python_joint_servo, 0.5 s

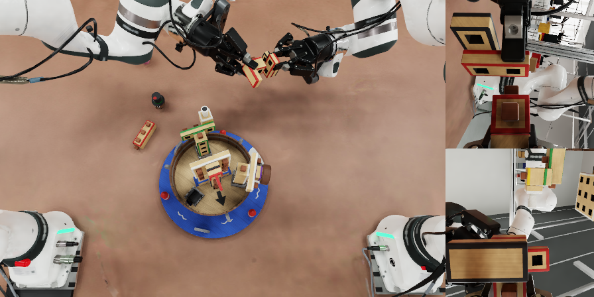R joints 25 38 -14 -108 92 64 33, 441 -129 275, -45 87 22, -89 -45 -4, 31. L joints -20 36 -19 -96 -75 103 27, 403 -62 292, -54 -83 -15, 7 -22 97, 32. Camera 0 1 849, 32 1 -95, 1 -100 0
right.servo_j([0.437, 0.670, -0.250, -1.890, 1.604, 1.118, 0.568])
right.gripper.move(0.031)
left.servo_j([-0.346, 0.620, -0.331, -1.672, -1.305, 1.806, 0.474])
left.gripper.move(0.032)

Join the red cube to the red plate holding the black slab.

right.servo_j([0.438, 0.664, -0.251, -1.896, 1.603, 1.121, 0.570])
right.gripper.move(0.000)
left.servo_j([-0.346, 0.634, -0.332, -1.657, -1.308, 1.798, 0.480])
left.gripper.move(0.000)
